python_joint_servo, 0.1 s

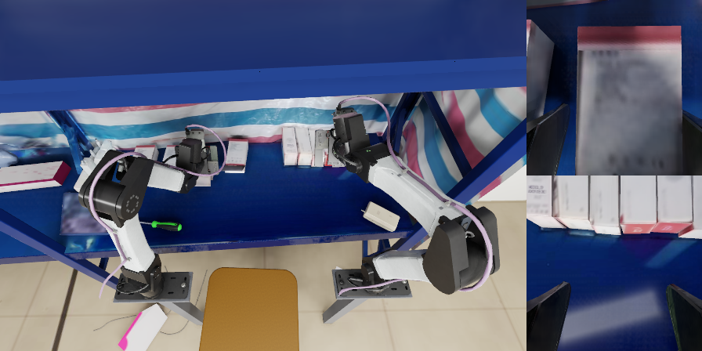R joints 21 72 54 -24 15 13, 336 -222 166, 76 1 -64, 1 -100 1, 87. L joints -18 104 42 28 -15 -10, 420 214 22, 84 0 -55, 0 -100 -1, 87. Camera -194 -6 848, 56 0 -83, -1 -100 -1
right.servo_j([0.360, 1.255, 0.943, -0.418, 0.265, 0.227])
right.gripper.move(0.087)
left.servo_j([-0.314, 1.817, 0.732, 0.481, -0.266, -0.170])
left.gripper.move(0.087)

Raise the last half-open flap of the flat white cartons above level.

left.servo_j([-0.400, 1.679, 0.517, 0.638, -0.355, -0.228])
